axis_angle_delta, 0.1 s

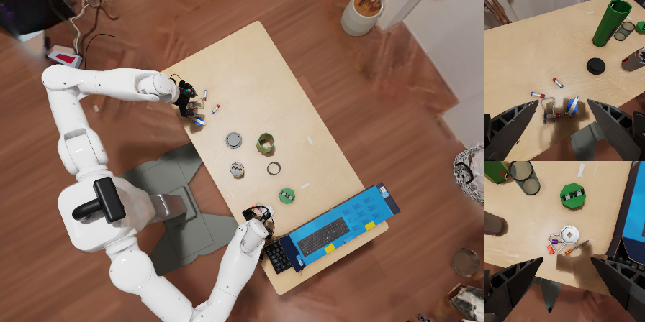R 421 -259 103, 23 8 -97, 34 -94 0, 83. L 392 304 146, 44 -18 -88, -36 -93 1, 83. Camera 388 -162 1407, 6 12 -99, 90 -43 0

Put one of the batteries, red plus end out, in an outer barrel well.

right position: 0.0 0.0 0.0
left position: -1.1 1.2 -1.7; rotation: 0.42 0.90 0.08 6.0
